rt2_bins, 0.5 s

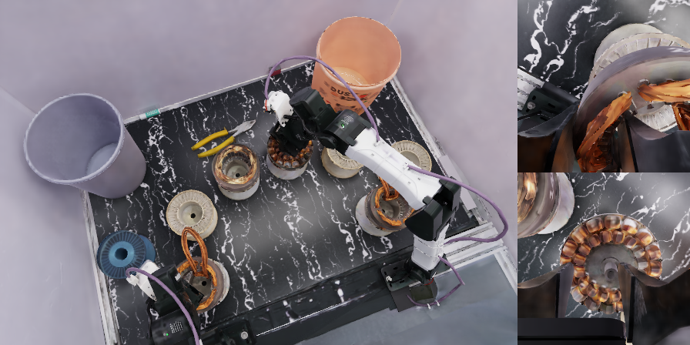R 449 -51 189, 47 42 -77, 65 -76 -2, 44. L 143 335 143, 31 23 -92, 55 -84 -2, 35. Camera 122 145 1045, 29 -11 -95, -33 -94 0

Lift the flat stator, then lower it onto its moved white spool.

0 132 119 126 126 129 124 129 128 128 128 128 128 128 255
